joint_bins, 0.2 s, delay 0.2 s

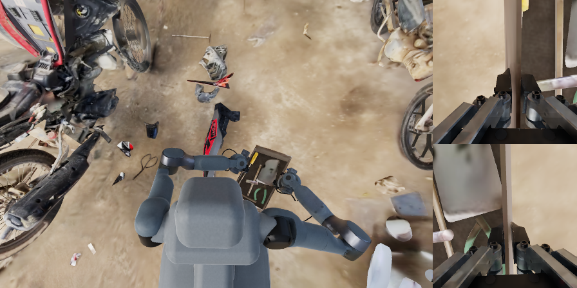R joints -82 23 10 107 121 -24 51, 268 -378 123, 11 3 -99, -52 -85 -8, 8. L joints 5 -88 73 -74 -123 28 -52, 380 -179 122, 14 -20 -97, -49 -86 11, 8. Camera -28 -19 1522, 39 1 -92, 1 -100 -1

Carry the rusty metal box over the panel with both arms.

128 126 129 130 130 128 129 0 127 129 127 126 127 128 126 0
